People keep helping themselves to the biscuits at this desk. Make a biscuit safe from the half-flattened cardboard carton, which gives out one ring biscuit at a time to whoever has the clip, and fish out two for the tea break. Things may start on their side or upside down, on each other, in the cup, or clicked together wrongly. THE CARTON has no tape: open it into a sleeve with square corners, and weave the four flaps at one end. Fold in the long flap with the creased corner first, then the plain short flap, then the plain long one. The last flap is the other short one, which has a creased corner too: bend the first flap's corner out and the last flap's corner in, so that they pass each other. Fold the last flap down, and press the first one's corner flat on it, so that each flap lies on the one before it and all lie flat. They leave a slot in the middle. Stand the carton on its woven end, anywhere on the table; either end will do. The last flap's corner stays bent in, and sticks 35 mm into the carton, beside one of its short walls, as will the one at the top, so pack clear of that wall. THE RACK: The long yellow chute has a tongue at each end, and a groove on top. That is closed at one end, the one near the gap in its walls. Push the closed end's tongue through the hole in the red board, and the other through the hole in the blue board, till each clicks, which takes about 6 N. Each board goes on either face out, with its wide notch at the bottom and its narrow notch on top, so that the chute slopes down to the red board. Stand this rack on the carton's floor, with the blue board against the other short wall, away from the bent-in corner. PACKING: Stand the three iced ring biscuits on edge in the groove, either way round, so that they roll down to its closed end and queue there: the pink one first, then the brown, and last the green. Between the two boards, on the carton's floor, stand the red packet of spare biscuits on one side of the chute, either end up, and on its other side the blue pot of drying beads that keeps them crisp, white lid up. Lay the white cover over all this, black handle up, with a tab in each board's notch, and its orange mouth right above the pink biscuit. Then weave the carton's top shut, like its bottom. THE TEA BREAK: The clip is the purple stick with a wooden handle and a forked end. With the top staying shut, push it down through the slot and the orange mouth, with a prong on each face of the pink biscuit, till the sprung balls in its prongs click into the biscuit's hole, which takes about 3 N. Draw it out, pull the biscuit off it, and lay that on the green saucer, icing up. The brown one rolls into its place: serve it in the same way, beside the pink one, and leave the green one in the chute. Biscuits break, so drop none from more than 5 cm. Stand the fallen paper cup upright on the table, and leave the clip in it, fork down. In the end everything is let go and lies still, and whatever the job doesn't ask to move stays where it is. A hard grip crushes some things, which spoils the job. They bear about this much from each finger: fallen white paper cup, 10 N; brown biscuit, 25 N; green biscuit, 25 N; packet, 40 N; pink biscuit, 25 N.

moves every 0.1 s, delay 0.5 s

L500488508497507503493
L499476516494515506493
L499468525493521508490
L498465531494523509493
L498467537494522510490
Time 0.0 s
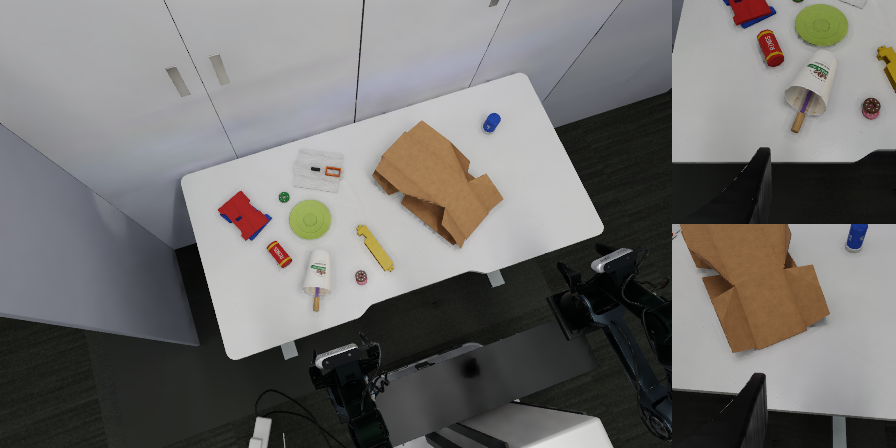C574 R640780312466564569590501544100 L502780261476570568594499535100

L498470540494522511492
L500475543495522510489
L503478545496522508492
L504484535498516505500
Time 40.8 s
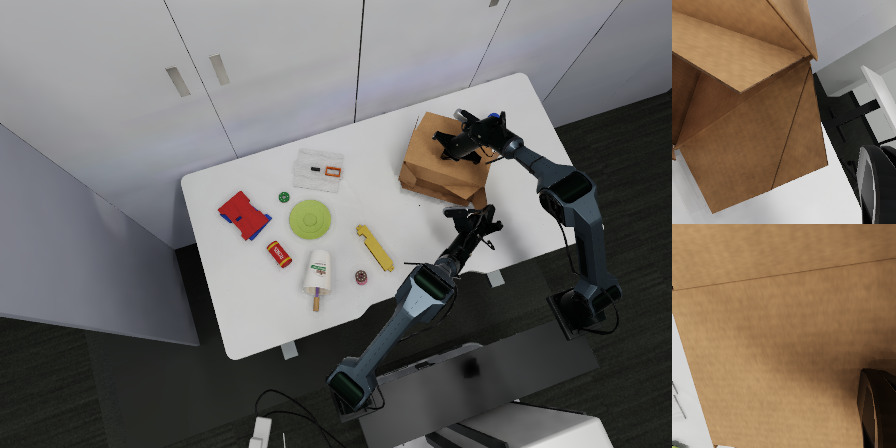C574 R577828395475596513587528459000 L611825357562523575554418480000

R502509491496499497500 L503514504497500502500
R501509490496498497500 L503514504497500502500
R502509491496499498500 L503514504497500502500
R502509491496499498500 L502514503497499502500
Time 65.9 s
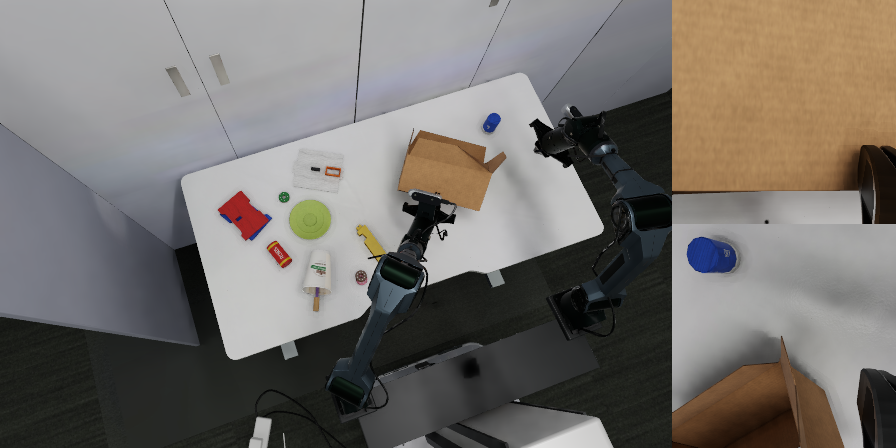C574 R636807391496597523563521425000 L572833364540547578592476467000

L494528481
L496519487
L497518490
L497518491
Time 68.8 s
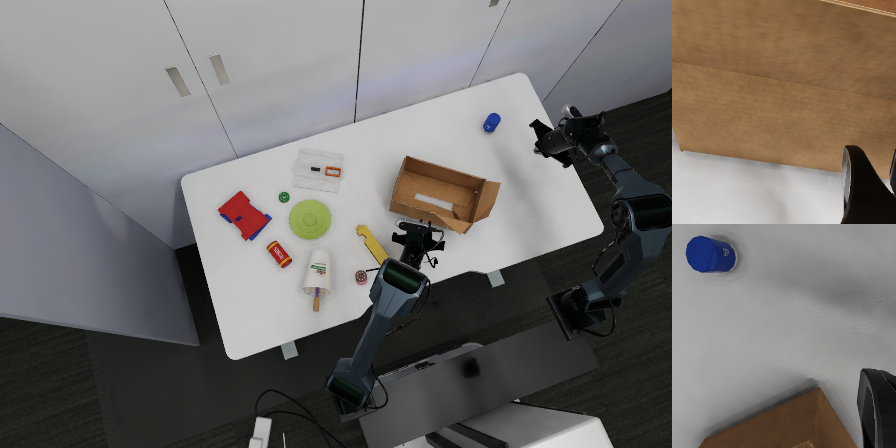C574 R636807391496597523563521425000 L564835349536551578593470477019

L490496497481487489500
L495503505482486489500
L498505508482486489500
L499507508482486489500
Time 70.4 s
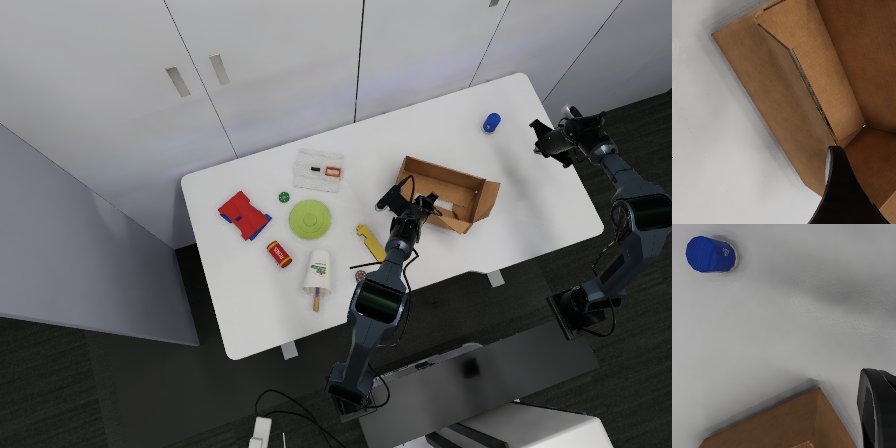C574 R636807391496597523563521425000 L557816353530582549559444558033

L499499494480485492500
L498500494485490495500
L497501494490495498500
L497502495495498500500
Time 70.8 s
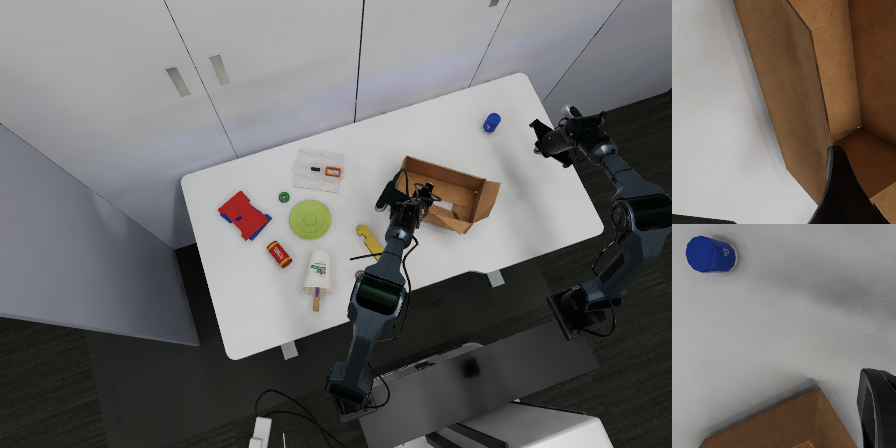C574 R636807391496597523563521425000 L558816355532587537540452578033

L497502495497500500500
L496502496
L496502496
L497502496
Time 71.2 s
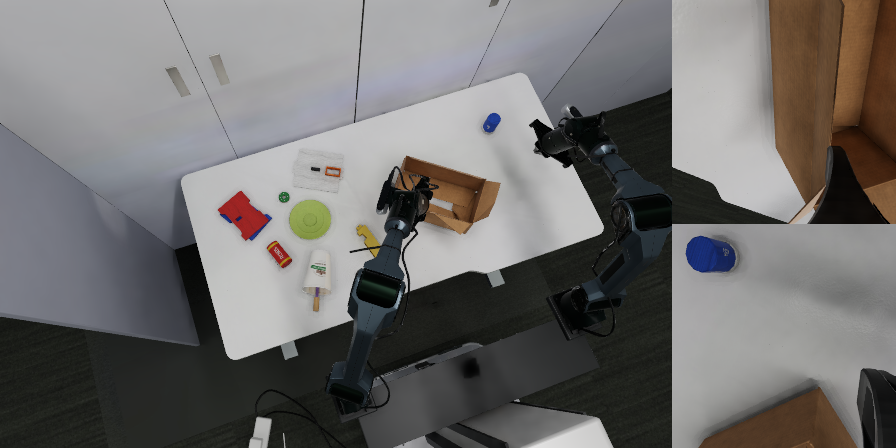C574 R636807391496597523563521425000 L559815354534590529527462588033

L498502497
L499501498
hold
hold
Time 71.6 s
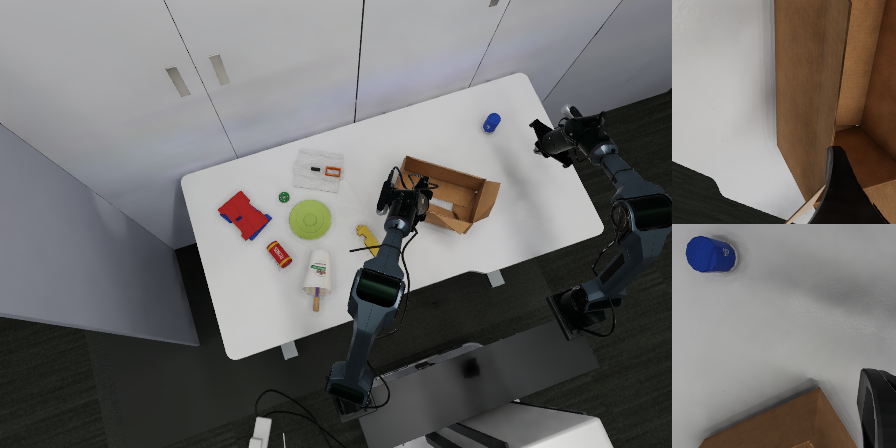C574 R636807391496597523563521425000 L558815354534590527526463589033

hold
hold
L503508499502500500500
L506515498503500500500
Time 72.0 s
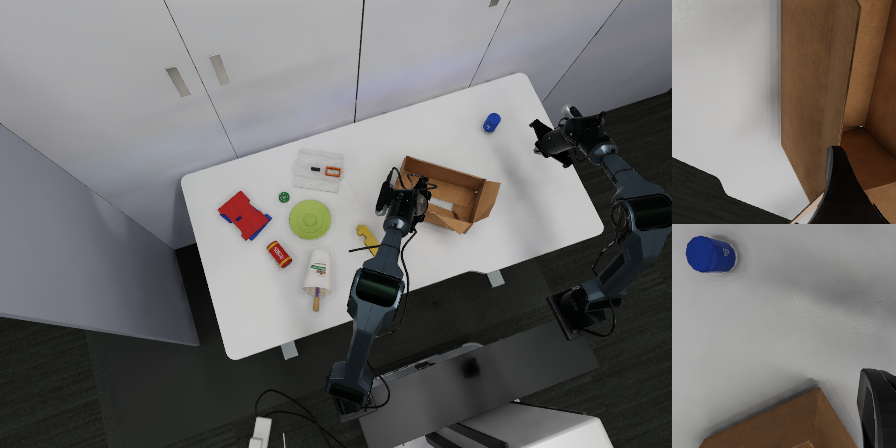C574 R636807391496597523563521425000 L558816353534590526526464590033

L509517500505500499500
L509512502505500499500
L508510504505500499500
L507509505504500500500
L507509505503500500500
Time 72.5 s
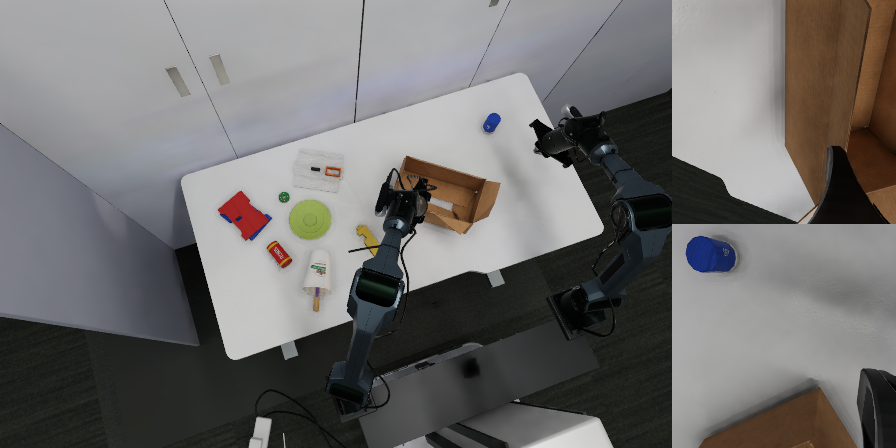C574 R636807391496597523563521425000 L558818352534591526527465590033

L506506504
L506506504
L506505505
L507506506
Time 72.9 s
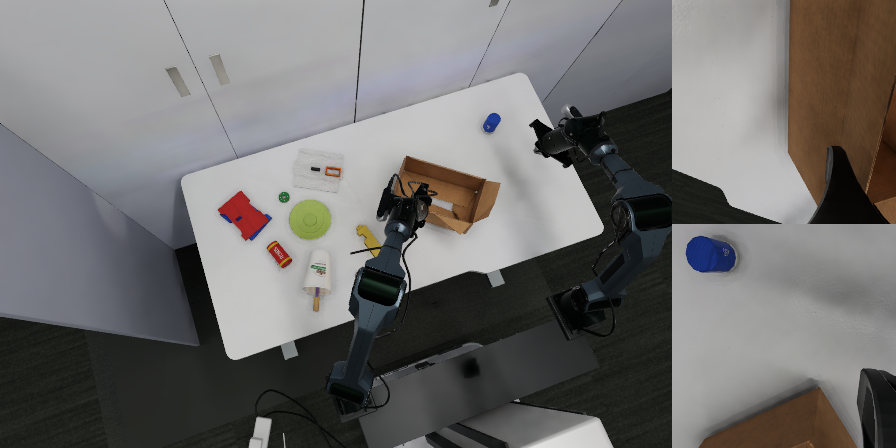C574 R636807391496597523563521425000 L559822352534590528526462589033

L506504506
L506500507503500499467
L505497507503500499467
L505496507504500499482
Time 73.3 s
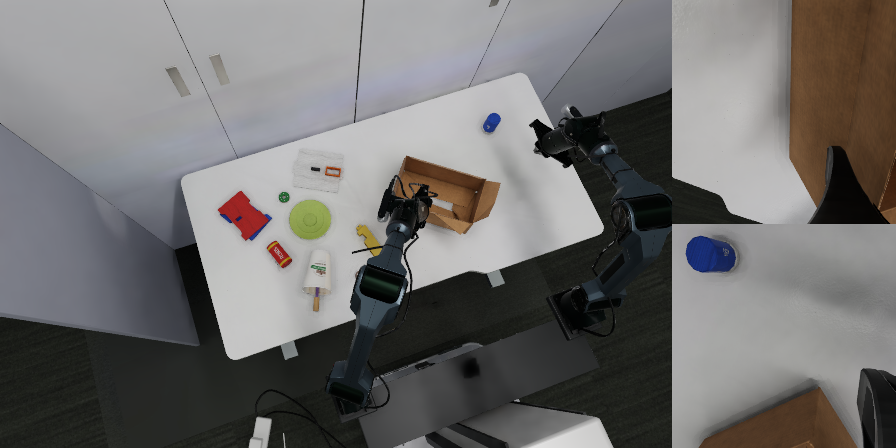C574 R636807391496597523563521425000 L560825352534590529526462589033

L504497506503500500500
L504498505
L503498505
L502497504
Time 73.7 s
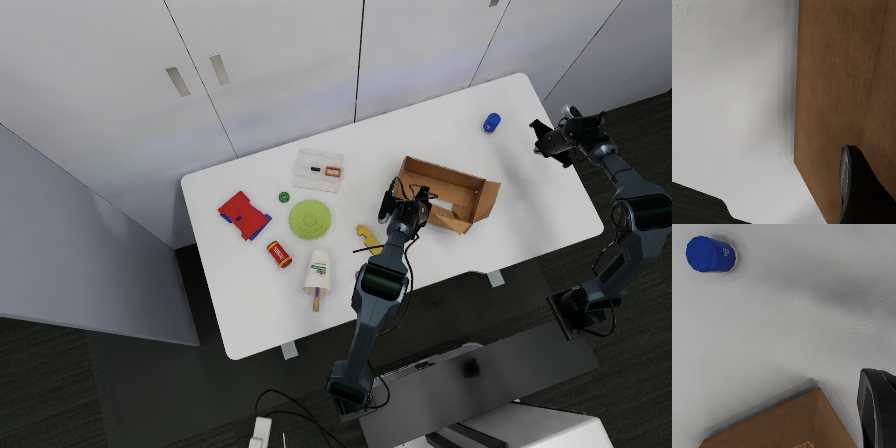C574 R636807391496597523563521425000 L561827352534590528527462589003

L501497503
L500498502
L500498502
L500498502
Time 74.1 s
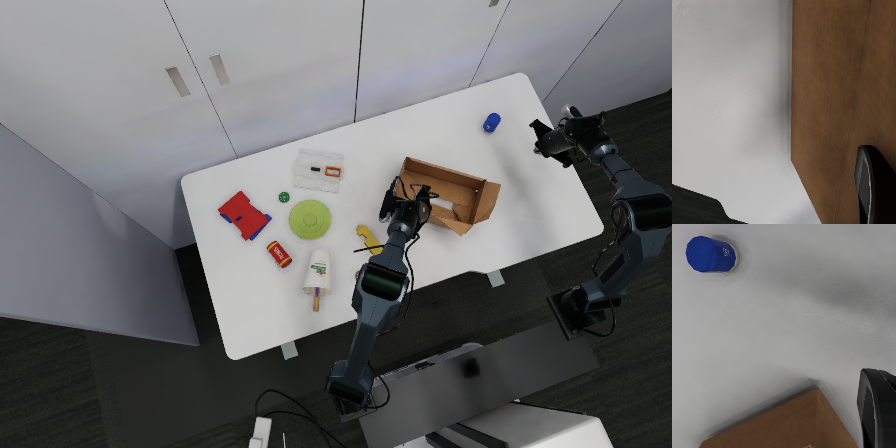C574 R636807391496597523563521425000 L562827353534589529526461588003

L500498501
hold
hold
hold
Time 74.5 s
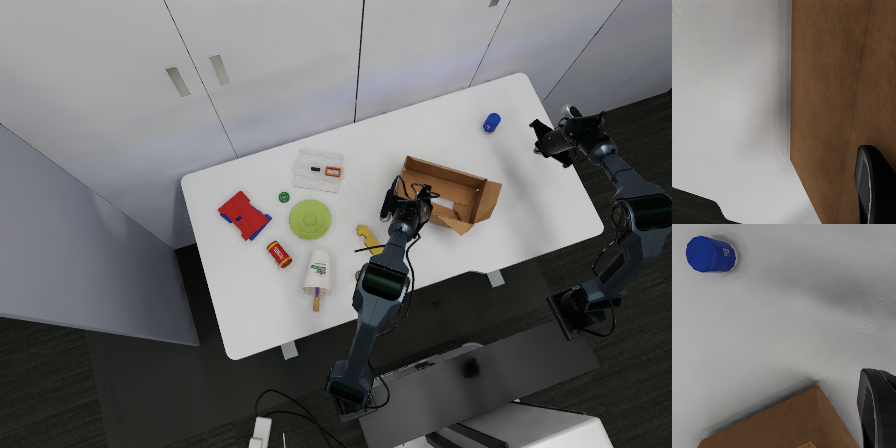C574 R636807391496597523563521425000 L562827353534589530527460588003

R485502498499496500500 L498497495
R470503497497491500500 L497495491500502500498
R459504495496488500500 L496494487
R468504496497490500500 L497495489
R468505493496490500500 L496496487500502499498
R465506491496488500500 L495498484500503499498
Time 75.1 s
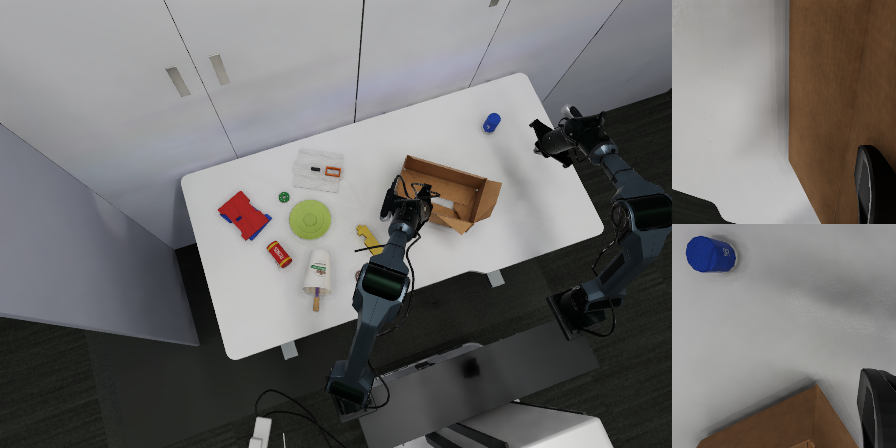C574 R636807391496597523563521426000 L562826354534589530527460588003

R460507490495487500500 L494499481500504499498
R456507487495486500500 L495502485
R456506485495486500500 L497504491500501501498
R458506484495486500500 L498505495
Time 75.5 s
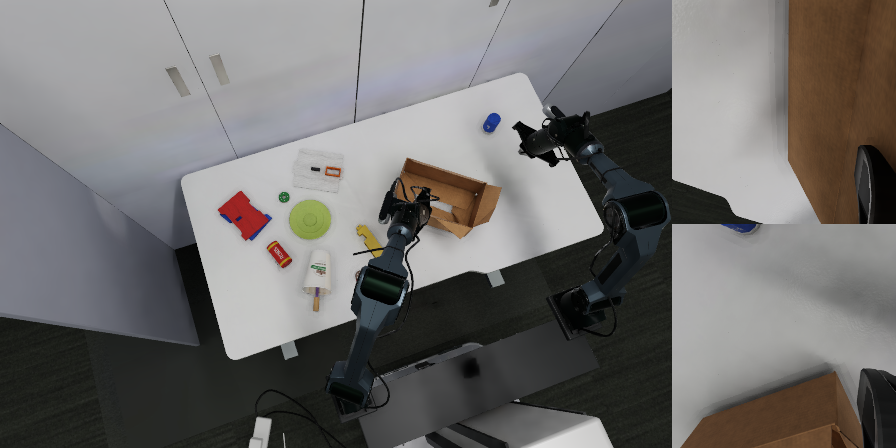C574 R624808390493597521572520433000 L561825350534589530529460587003

R459506482495486499500 L500507496500500502498
R459506481495486499500 L500509496500500503498
R460506479495486499500 L500512495499500503498
R461506477495486499500 L499511495499500503498
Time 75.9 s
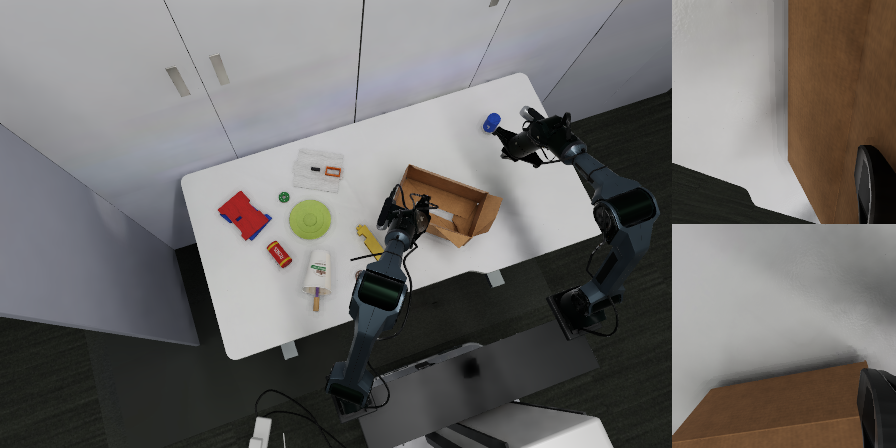C574 R612809387490598517580519443000 L560825345535589528532460586003

R462506476495486499500 L498511495
R465506477495487499500 L497510495
R475505483496490499500 L496510495
R480504484497492499500 L496510494
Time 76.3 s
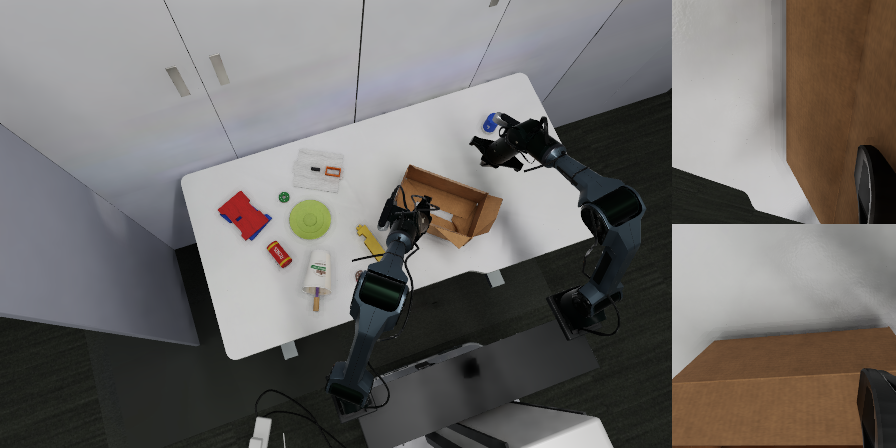C574 R598810382487598512588517456000 L561826345534589530532459585003

R483503485497493499500 L496510494
R485503486497493499500 L496509495
R486503487497494499500 L497507496
R488503489497495499500 L498503498
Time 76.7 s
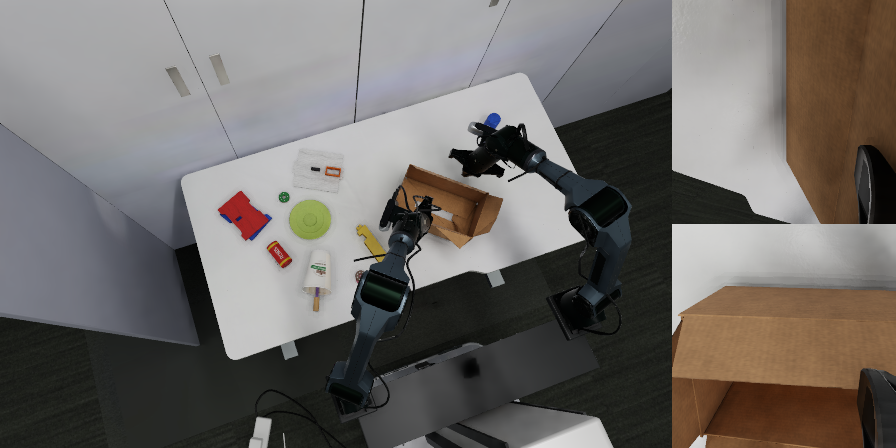C574 R586812375486599506594515469000 L561826345533589531532459585003

R490503490497496499500 L498503498
R492503491498496499500 L498503498
R493503492498496499500 L498503498
R493503492498496499500 L498503498
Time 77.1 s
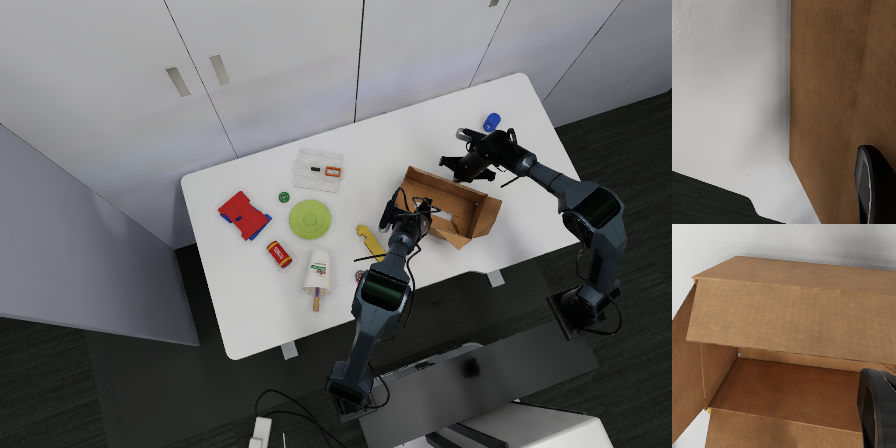C574 R580813370486599503596515476000 L561828345533590530533460586003

R493502492498497499500 L499503498
R495502494498498499500 L499502498
R497502495 L499502498
R498502497 L499502498
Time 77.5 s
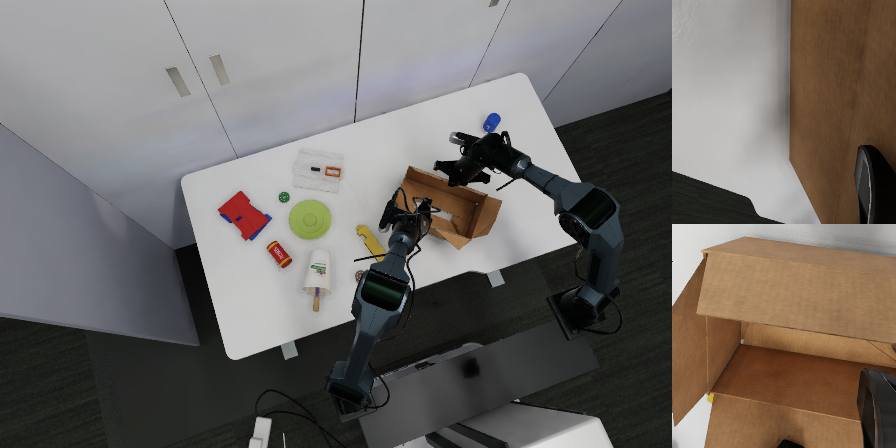C574 R577813368486599502597515480000 L561828345533590530533460586003

R499502497 L500502498
R499502497 L500502498
R500502497 L500502498
R500501497 L499502498
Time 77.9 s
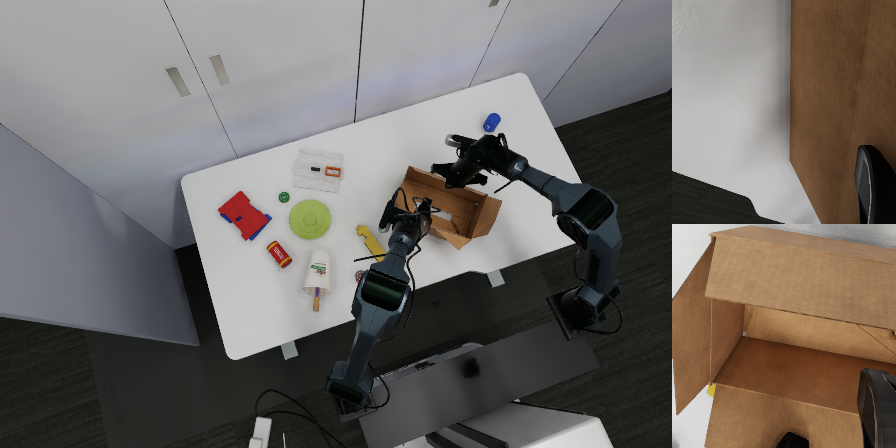C574 R575813367485599501597515482000 L561828345533590530533460586003

L499502498
L500501499
hold
hold
hold
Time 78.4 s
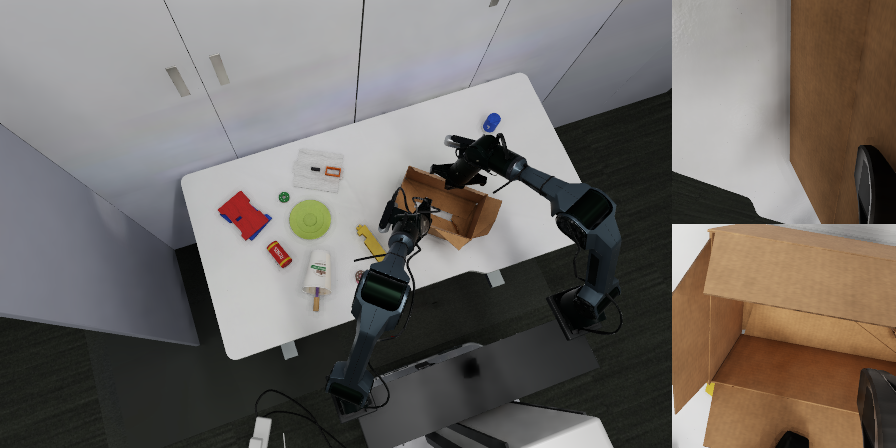C574 R575814367486599500597514482000 L561828345533590530533460586003

hold
R500515500502500500500
R501530499504500500500
R502532499504501500500
R500531501503501500500
R498527504
R503515515
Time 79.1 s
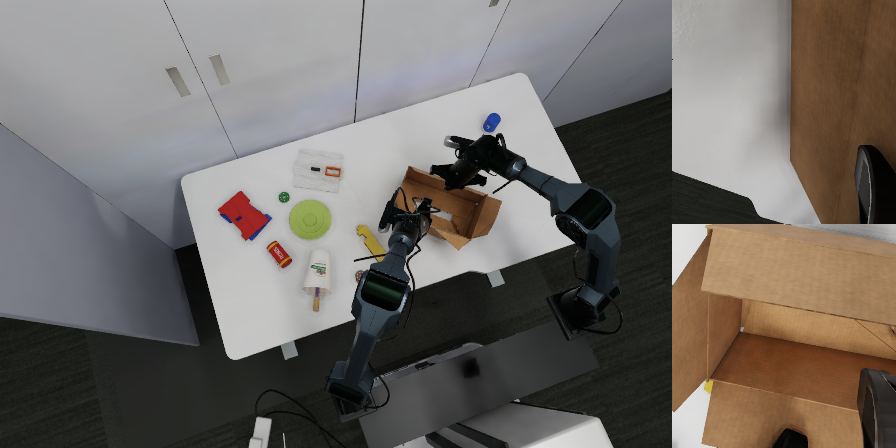C574 R575814366486599500597513482000 L561828345532590530533460586003

R510504525
R514496533
R518493537
R519499536
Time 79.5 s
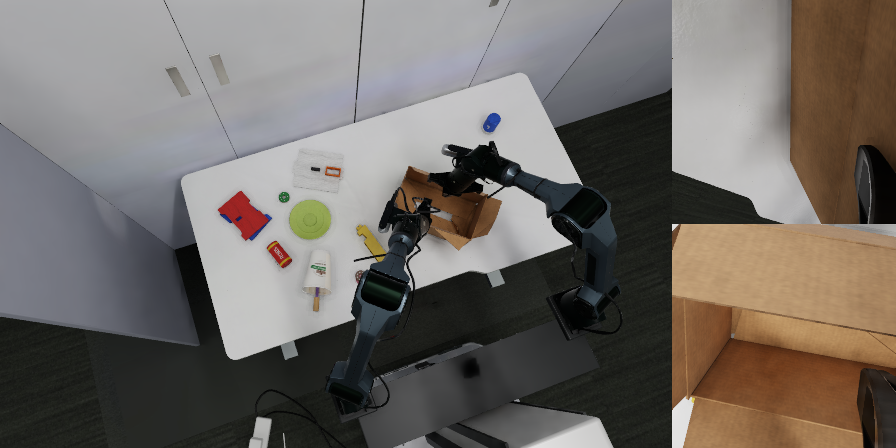C574 R575824365486599501597514482000 L561828345532590530533460586003

R519505535
R517512533
R516517531
R500517515502500502500
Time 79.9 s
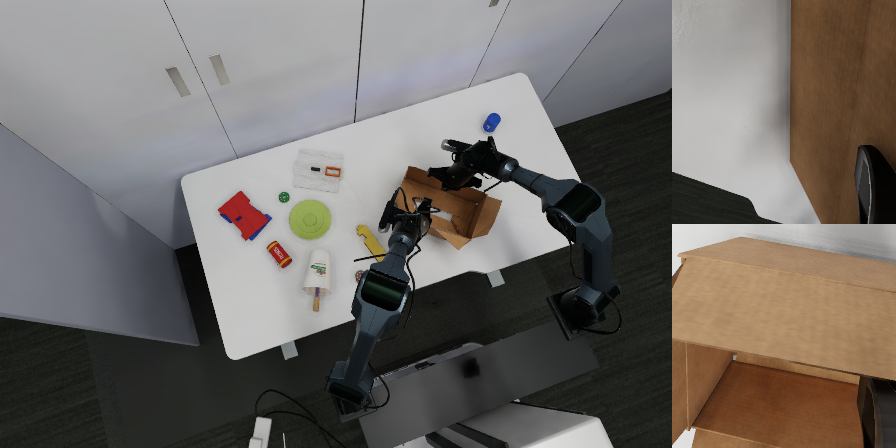C574 R576825371486599502597514482000 L561828345532590530533460586003

R484515501503501506500 L500501498
R484509497503501505500 L500501497
R486513496502500504500 L500501497
R489517495501500503500 L500501497
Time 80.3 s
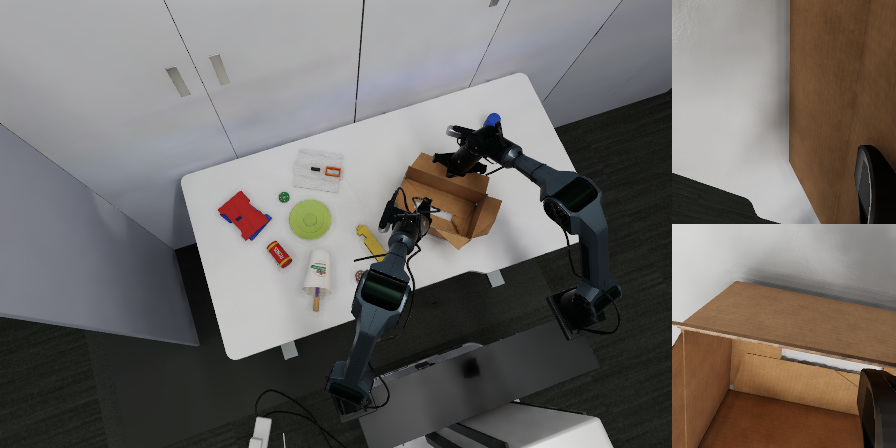C574 R580826381486599501597514482000 L561828345532590530533459585003

R495519496 L500501497
R499520496500500501500 L500501497
R503520497499500499500 L500501497
R506521498 L500501497
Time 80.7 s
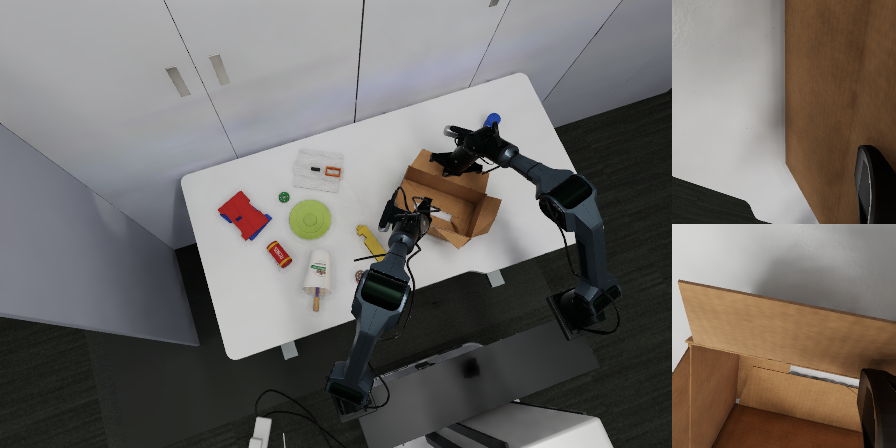C574 R577831382482598503597518482000 L561828345532589531533459585003

R506517499 L500501497
R506514500 L500501497
R507513501 L500501497498500500534
R507513501 L500501497498500500534
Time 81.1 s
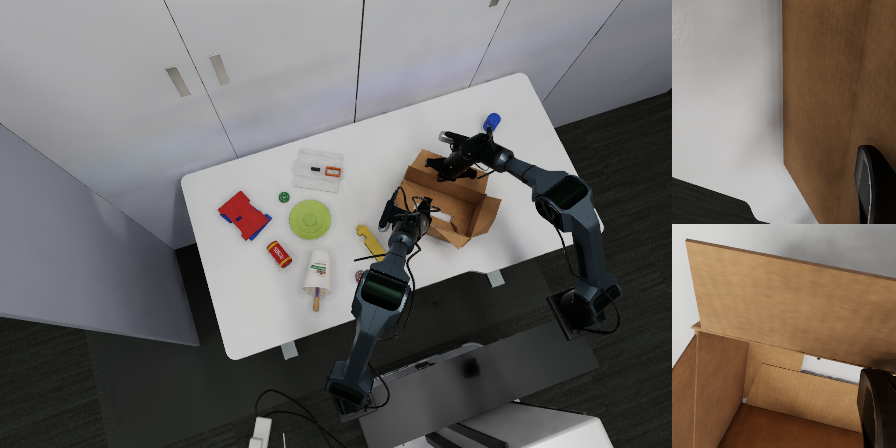C574 R574835380480598502596520482000 L561828346532589531533459585003

R507513501 L501498501500499499523
R505506503 L503492509504499498505
R503498506 L503491511505498498500
R502495506 L503491510504498498500
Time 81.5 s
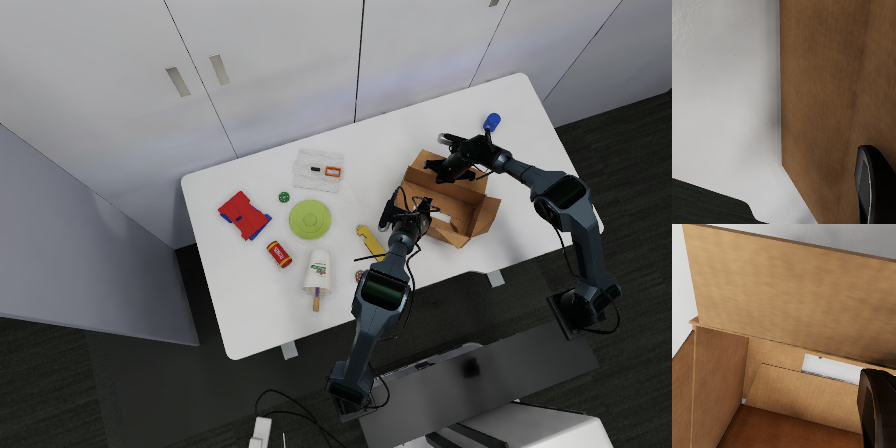C574 R574836379479598502596521482000 L560828345532590530533459585007

R502496506 L503492509504498498500
R501496504 L502492508503498498500
R501496503 L502493507503499499500
R500496501 L498496496
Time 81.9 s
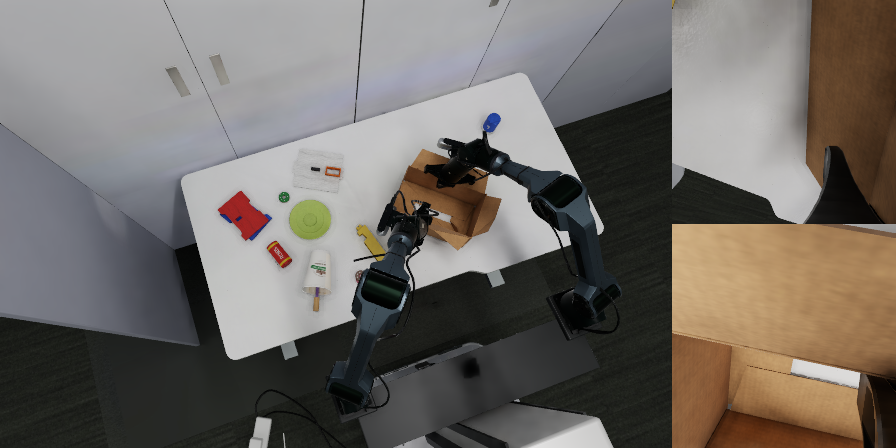C574 R575841378481598500597518482000 L560831342531592525536464586035

R499497500 L494500487
R498498499 L492509481
R498498499 L492519479
R498499499 L495502483
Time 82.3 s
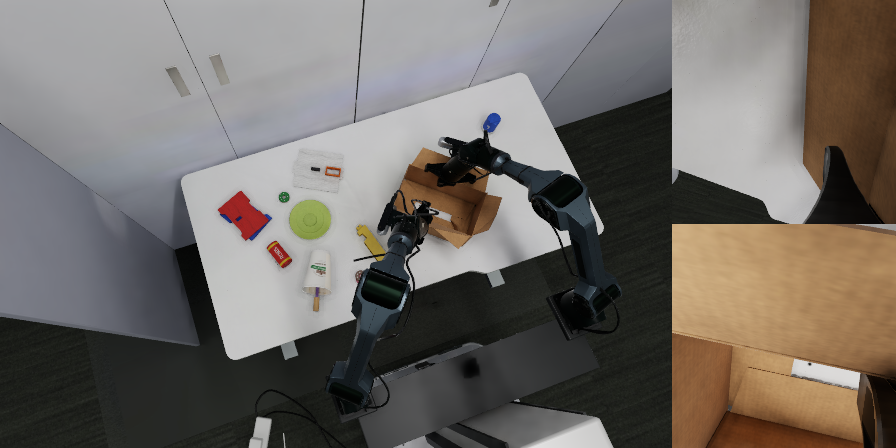C574 R576840379481598501597519482000 L560830343532591527534462586035

R499499499 L497482488
L498478491
L500471497498501501464
L501465503499502501464
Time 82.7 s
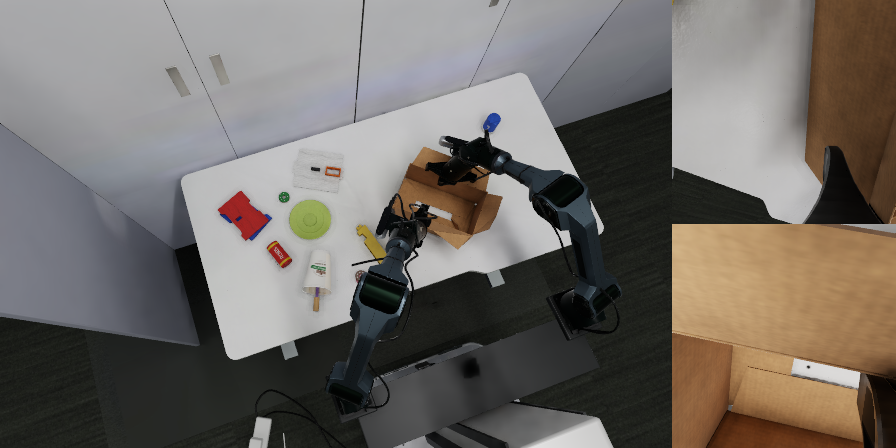C574 R576840379481598502597519482000 L559830340532590530533459585035

L501466506500502501479
L500476519
L499488531501502502500
L497496538501503503500
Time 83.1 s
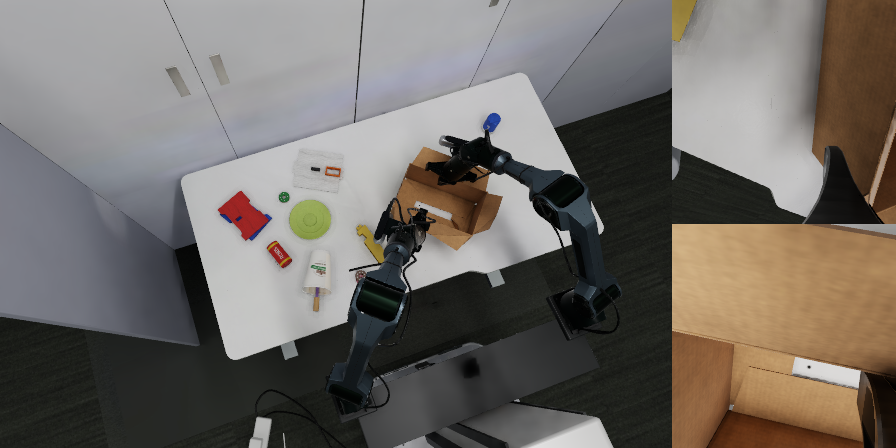C574 R576840380481598502597519482000 L557826337532590529532460586028

L493503540500503504500
L491506540500503505500
L490506541500503505500
L487509540500503506500
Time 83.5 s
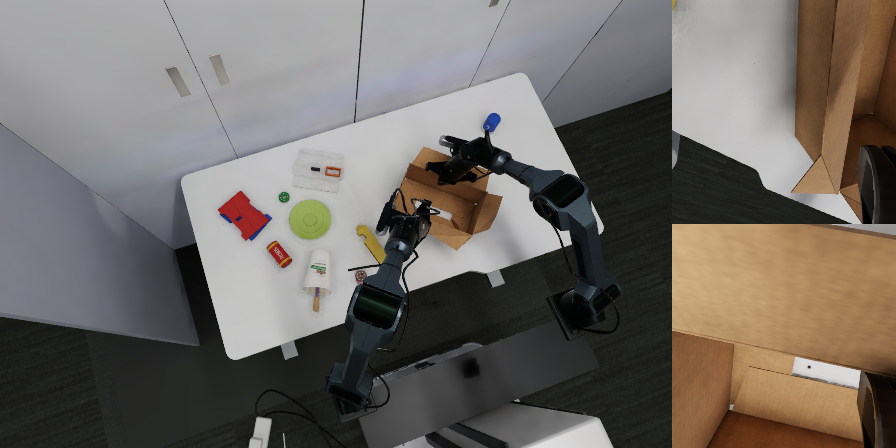C574 R576840380481598502596519482000 L559815343533590529534460585000

L485511539500502506500
L485512531500502506500
L489519517500502504500
L493526506499502503500
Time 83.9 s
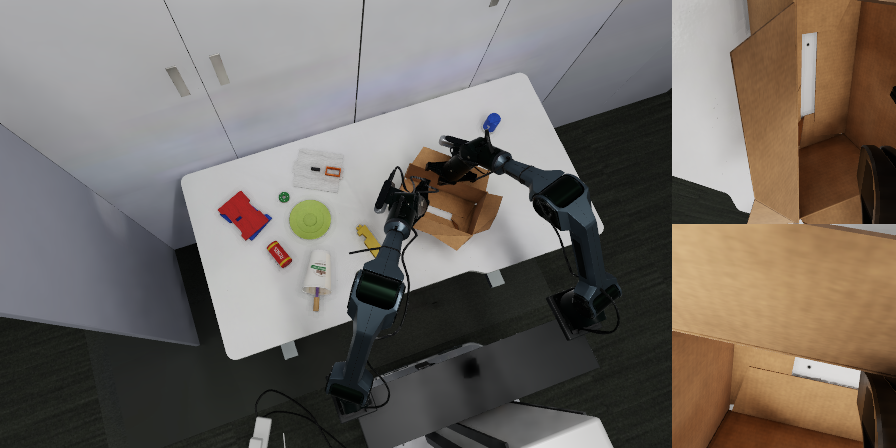C574 R576840380481598502596519482000 L557816355531590530535460585000

L489521505
L484513509
L486504509
L486500510
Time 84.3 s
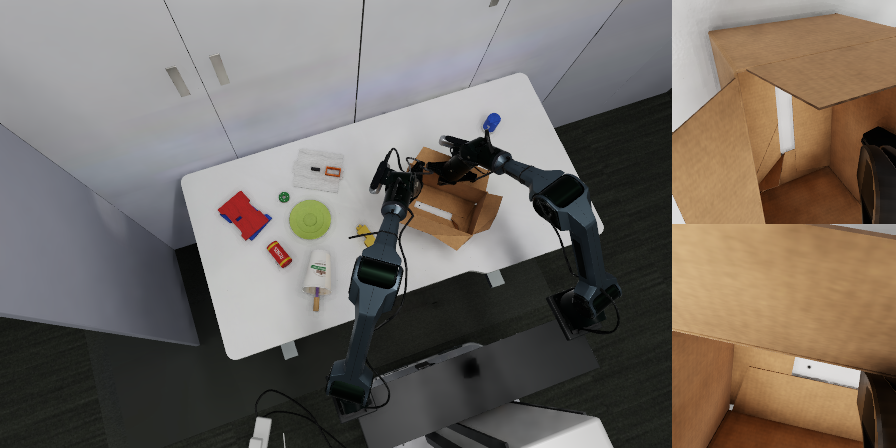C574 R576840380481598502597519482000 L553819368528591530538461584000

L486501509
L487502508
L490503505
L491504503
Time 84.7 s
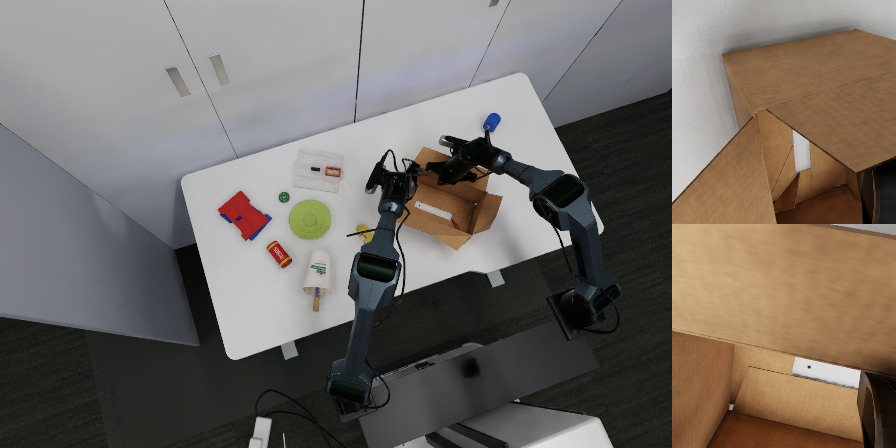C574 R576840380481598502597519482000 L549825369526592528540463584000

L491505503
L491506503
L490506503
L490506503
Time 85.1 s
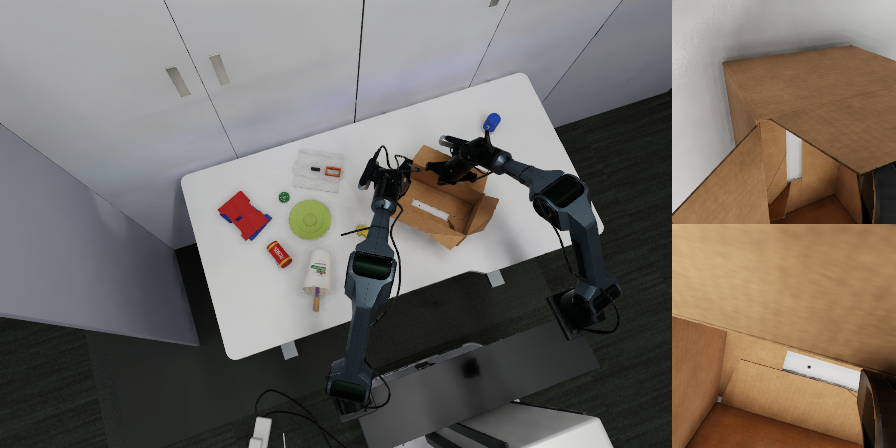C574 R576840380481598502597519482000 L546825371526592529540462583000

L492505503
L495503502
L497502501
L498502500
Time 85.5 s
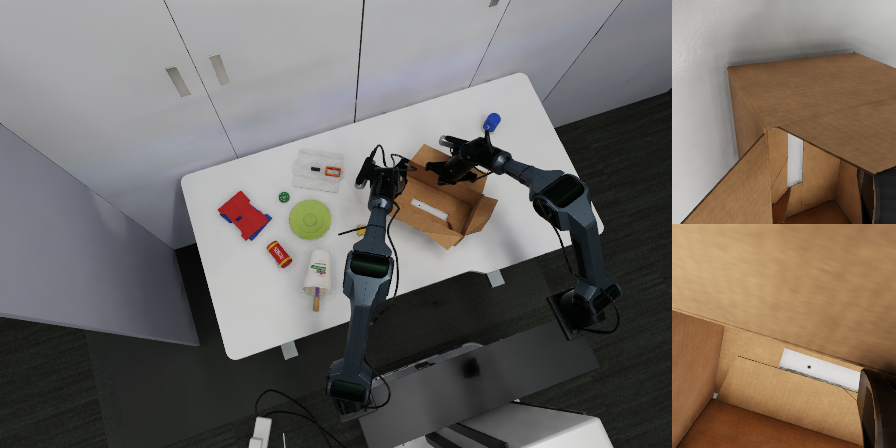C574 R576840380481598502597519482000 L544826372526592529540462583000

L499502500
L499502500
hold
hold
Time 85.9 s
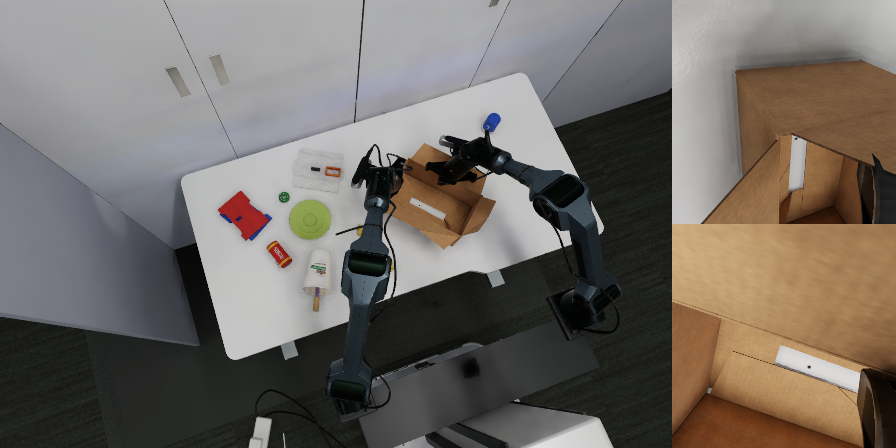C574 R576840380481598502597519482000 L542827373526592529540462583000

hold
hold
R502502491501493496500
R504505483502485492500
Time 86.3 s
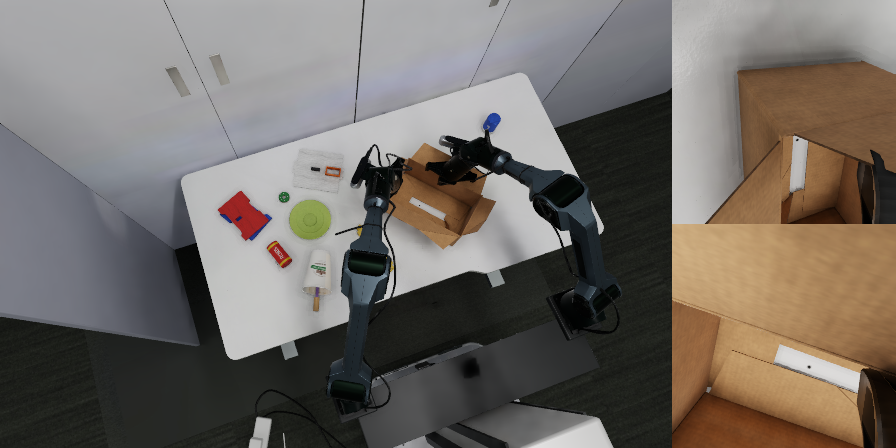C574 R576840380481598502597519482000 L541827373526592529541463583000

R506506478503479490500
R506505476504477489500
R507504478505476490500
R508503479505476490500
R508502481505476490500
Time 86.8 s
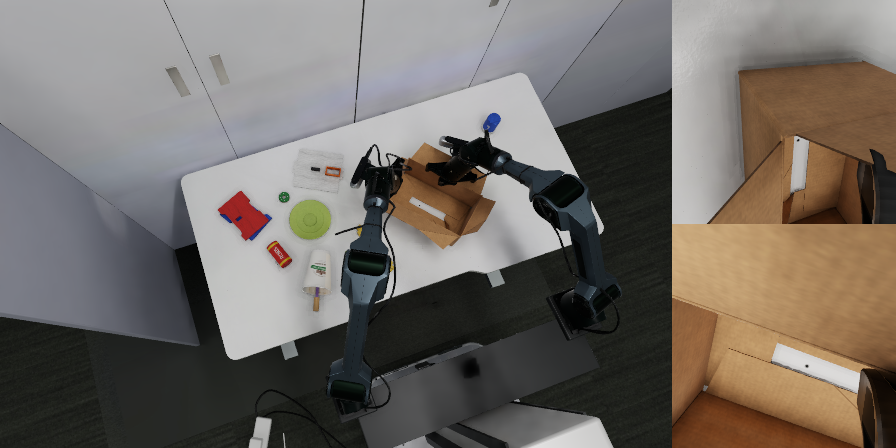C574 R577840378483598501597518485000 L541828373526592528541463583000

R507501483505476491500
R506500484505476492500
R506500484505476492500
R506500485505476492500
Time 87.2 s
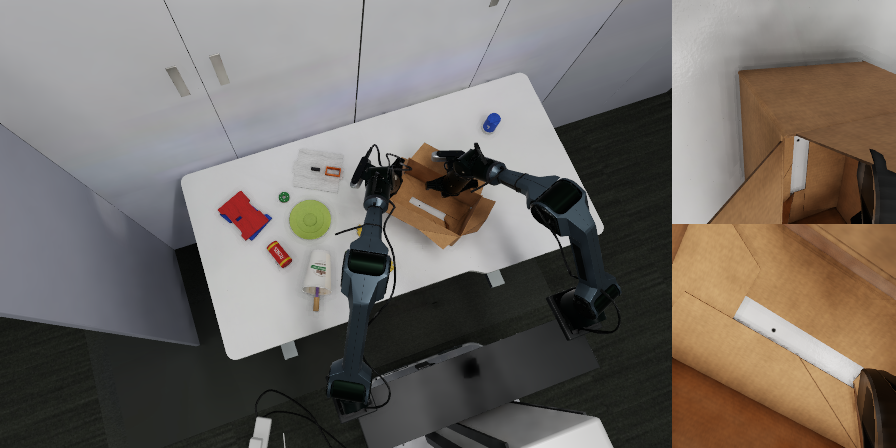C574 R579842370494600501599506510000 L541828373526592528541463583000

R506500486504476492500
R506500487504476492500
R505499487504475492500
R505499487504475493500
